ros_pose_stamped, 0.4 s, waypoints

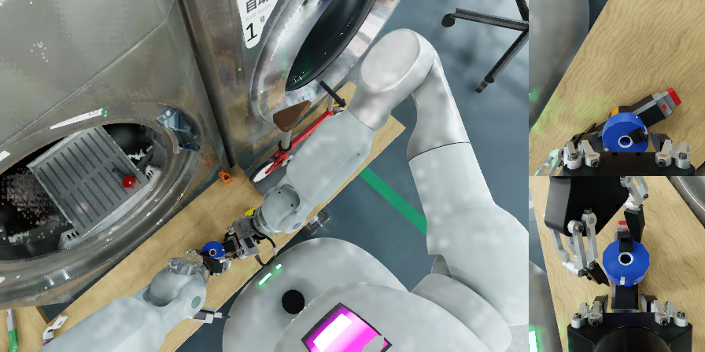R 329 37 260, 16 47 -87, 95 -31 0, 49. L 341 82 290, 18 -23 -96, 80 60 1, 74. Camera 203 13 1180, 23 -20 -95, -66 -75 0
right_pose: {position: {x: 0.3292, y: 0.0370, z: 0.2604}, orientation: {x: -0.781, y: -0.568, z: -0.211, w: 0.150}}
right_gripper: {position: 0.0490}
left_pose: {position: {x: 0.3408, y: 0.0817, z: 0.2895}, orientation: {x: 0.443, y: 0.884, z: -0.062, w: 0.133}}
left_gripper: {position: 0.0742}

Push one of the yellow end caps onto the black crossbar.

right_pose: {position: {x: 0.3262, y: 0.0249, z: 0.2829}, orientation: {x: -0.782, y: -0.568, z: -0.211, w: 0.150}}
right_gripper: {position: 0.0494}
left_pose: {position: {x: 0.3366, y: 0.0884, z: 0.3155}, orientation: {x: 0.442, y: 0.885, z: -0.062, w: 0.133}}
left_gripper: {position: 0.0721}
